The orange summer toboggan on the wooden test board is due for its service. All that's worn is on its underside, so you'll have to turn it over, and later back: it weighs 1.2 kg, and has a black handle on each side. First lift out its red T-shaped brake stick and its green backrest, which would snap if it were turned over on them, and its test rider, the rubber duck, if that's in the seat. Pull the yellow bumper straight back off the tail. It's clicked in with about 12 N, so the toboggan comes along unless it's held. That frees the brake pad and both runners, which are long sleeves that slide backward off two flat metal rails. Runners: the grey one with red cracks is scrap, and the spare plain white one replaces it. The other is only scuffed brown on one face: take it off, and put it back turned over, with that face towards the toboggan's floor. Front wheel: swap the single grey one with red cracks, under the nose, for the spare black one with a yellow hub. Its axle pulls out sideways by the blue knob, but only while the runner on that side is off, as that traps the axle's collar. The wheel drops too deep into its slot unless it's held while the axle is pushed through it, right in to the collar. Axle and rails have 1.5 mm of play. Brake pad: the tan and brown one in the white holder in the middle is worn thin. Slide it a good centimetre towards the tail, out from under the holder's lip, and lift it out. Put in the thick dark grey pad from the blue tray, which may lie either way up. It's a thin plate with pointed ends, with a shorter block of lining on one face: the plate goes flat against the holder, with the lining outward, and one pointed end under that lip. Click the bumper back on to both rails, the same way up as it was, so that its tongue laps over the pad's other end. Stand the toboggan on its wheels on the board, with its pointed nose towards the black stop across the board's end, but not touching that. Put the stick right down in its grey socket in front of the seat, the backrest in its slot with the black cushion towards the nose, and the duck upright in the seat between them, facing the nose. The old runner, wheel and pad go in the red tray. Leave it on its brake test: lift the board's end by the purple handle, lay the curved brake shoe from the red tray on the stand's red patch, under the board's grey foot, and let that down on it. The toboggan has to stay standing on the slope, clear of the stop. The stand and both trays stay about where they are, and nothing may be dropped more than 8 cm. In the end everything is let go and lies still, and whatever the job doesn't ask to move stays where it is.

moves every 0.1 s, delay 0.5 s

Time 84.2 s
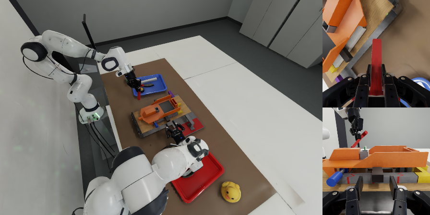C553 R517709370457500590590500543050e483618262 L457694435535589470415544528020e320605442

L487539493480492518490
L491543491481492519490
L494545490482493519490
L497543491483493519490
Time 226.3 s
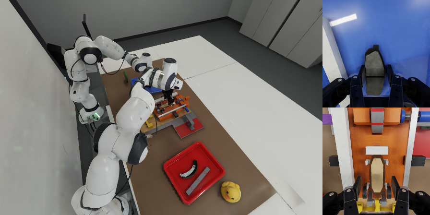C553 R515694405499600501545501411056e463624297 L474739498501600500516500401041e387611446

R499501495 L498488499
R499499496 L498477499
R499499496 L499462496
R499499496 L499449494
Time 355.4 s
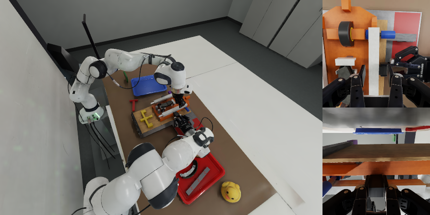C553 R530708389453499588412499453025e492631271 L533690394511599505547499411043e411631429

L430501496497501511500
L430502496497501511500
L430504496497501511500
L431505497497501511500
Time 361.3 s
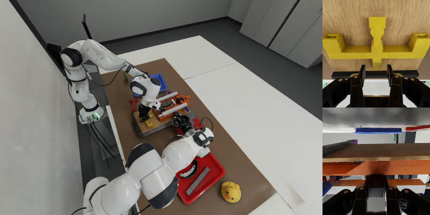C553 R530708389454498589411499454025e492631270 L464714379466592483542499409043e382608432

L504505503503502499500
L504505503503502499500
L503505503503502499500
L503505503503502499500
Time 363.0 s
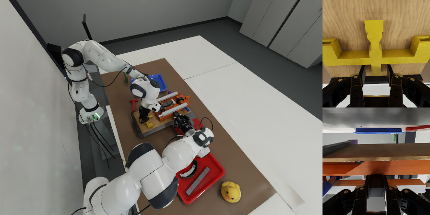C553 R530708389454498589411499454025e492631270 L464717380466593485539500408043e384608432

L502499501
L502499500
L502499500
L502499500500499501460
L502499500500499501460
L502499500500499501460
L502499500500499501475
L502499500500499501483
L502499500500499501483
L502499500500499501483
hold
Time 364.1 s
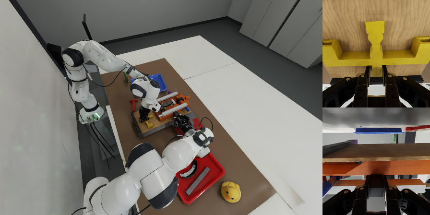C553 R530708389454498589411499454025e492631270 L464718380466593485539500408021e384608432

hold
hold
hold
L498490500501499500490
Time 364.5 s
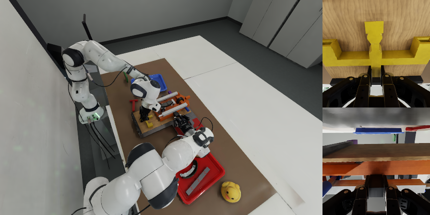C553 R530708389454498589411499454025e492631270 L464718380466593485539500408017e384609432

L498481500
L497471499501497499490
L497463499501496499490
L497461501501496498490
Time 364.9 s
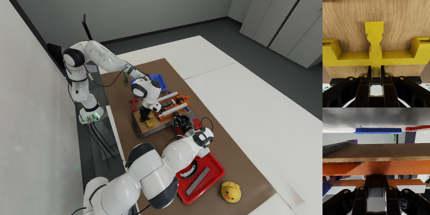C553 R530708389454498589411499454025e492631270 L464717380466593485540500408017e385609432

L497461502500496498490
L500468503500496498490
L503476505499497499490
L501484504
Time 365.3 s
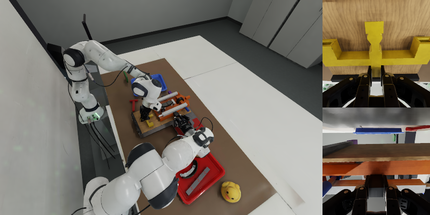C553 R530708389454498589411499454025e492631270 L465714379465592485541501409017e385609432

L502489504
L503491503
L504492503
L503493501
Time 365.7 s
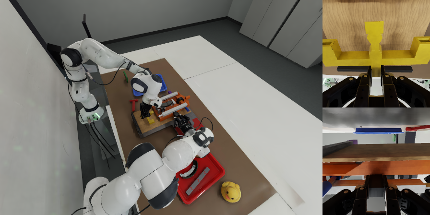C553 R530708389454498589411499454025e492631270 L467706380467593486544502410017e382608432

L505494501
L506495501
L507495502
L507496503
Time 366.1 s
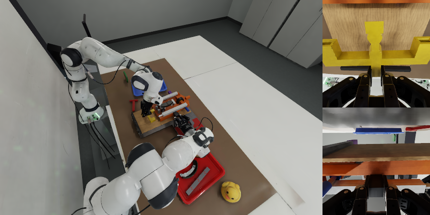C553 R530708389454498589411499454025e492631270 L468704382467593486545502411017e382608432

L505496503
L502497502
L500497501
L499497500
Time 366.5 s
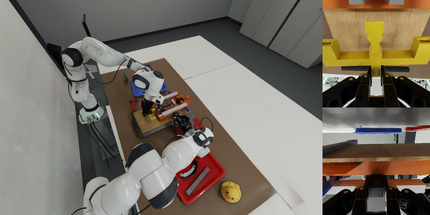C553 R530708389454498589411499454025e492631270 L470703383467593485546501411017e383608432

L499496501
L499496501
L499496501
L499496501
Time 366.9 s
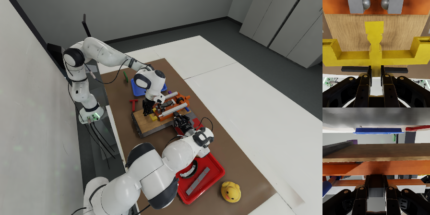C553 R530708389454498589411499454025e492631270 L472703383467593484546501411017e385609433

L499496501
L499497501
L499497501
L499498501
L499498501
L499499501
L499499501
L498499501
hold
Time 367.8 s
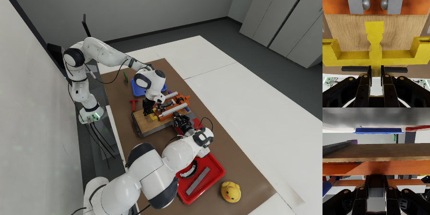C553 R530708389454498589411499454025e492631270 L472702383467593484546501411017e385609433

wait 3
L502499502499501501490
L505499504498501503490
L510499506498501503490
L514500507
L518502506
R499500500 L519503506
R493500497500496500490 L522504507500500499490
R487500493500493500490 L525505510502500496490
R489500494500493500490 L529504512502499495490
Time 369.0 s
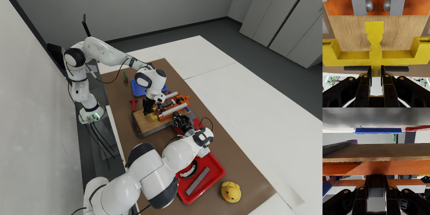C553 R530708389454499589411499454025e492631270 L472701385465592484545501411017e386609433

R491500495500494501490 L531503514502499496490
R490500496500495501490 L537503518502499496490
R489500496500495502490 L541503521501499496490
R489500497500495502490 L539504519501498495490
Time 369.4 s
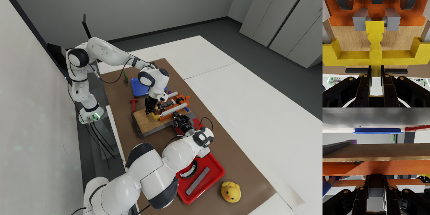C553 R529708389453499588412499453025e492631270 L476702386464592483544501410017e389611435

R489500497500495502490 L533504515501498496490
R490501497500496502490 L527505512501498496490
R489501498500496502490 L527505512501498495490
R489501498500496502490 L526505512501498494490
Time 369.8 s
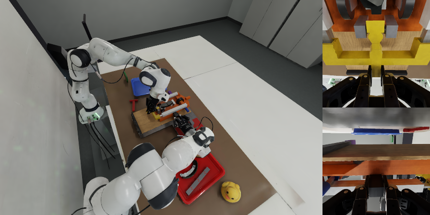C553 R529708388451500587413500451025e492631270 L478701387464592485543502410017e391613435

R492501499500497502490 L522504510501498495490
R494501500500498502490 L519504508501498496490
R495501501500499502490 L516504507500498496490
R496501501 L516504507500498496490
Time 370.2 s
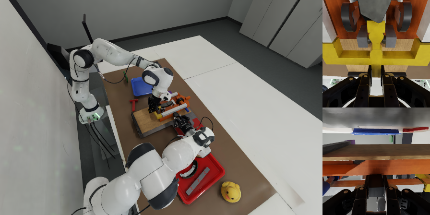C553 R529708388451500587413500451026e492631270 L480701388463591484543502410017e394615436

R497501502500500502490 L513504505500498497490
R499501503500501502490 L511503504500498498490
R501501504500502502490 L508503502499498498490
R502501505500503502490 L506503501
R502501505500503502490 L506503502
R502501505500503502490 L506503502
R502501505500503502490 L506503502
R502501505500503502490 L506503502
R502501505500503502490 L506503502
R502501505 L506503501
R501501504 L506503501
R501501504 L505503501
R501501504 L505503501
R501501504 L505502501
R501501504 L505502501
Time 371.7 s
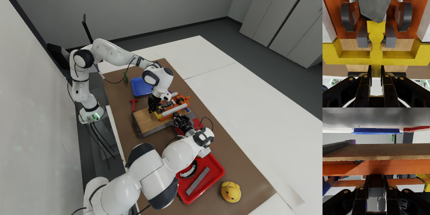C553 R529708388452499588412499452025e492631270 L481701388463591484543502410017e394615436

R501501504 L505502501
R501501503 L505502501
R501501503 L505502500
R500501502 L504502500
L504502499
L504502499
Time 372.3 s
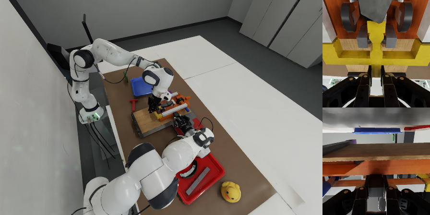C553 R529708388453498588412499453025e492631270 L481701389463591484544502410017e394615436

L504502499
L504502499
L504502498
L504502498
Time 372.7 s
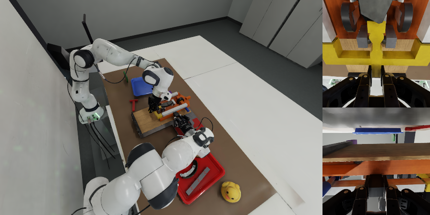C553 R530708389453499588412499453025e492631270 L481702389463591484544502410017e394615436

L504502498
L503502498
L501501499500500499490
L499500500500500500490
L499500500500500500527
L499500500500500500527
L499500500500500500527
L496499498500501501517
L494498495500502501505
L494498494
L494498495
L494498496
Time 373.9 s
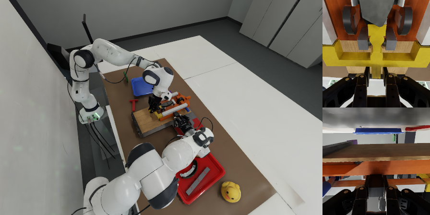C553 R530708389453499589411499453025e492631270 L482702390464592483545501411032e395615436

L495498496
L495498497
L495498497
L495498497
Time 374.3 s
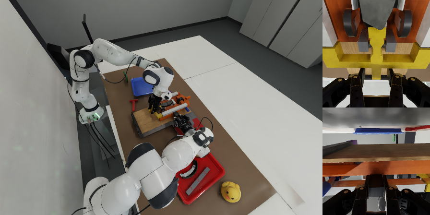C553 R529708389453499588412499453025e492631271 L482702390464592483544501410044e394615436

L494487497
L494475497
L495464499500500501506
L496456501499500501506
L498463507495492500505
L500474513491485499500
L502486522488480499500
L503495528487477498500
L502501529487476498500
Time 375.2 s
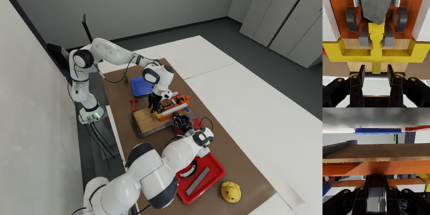C553 R529708389453499588412499453025e492631271 L482697390465592484544501410047e394614436

L500503528487476498500
L498502526486477499500
L498501525486477500500
L499501525485477500500
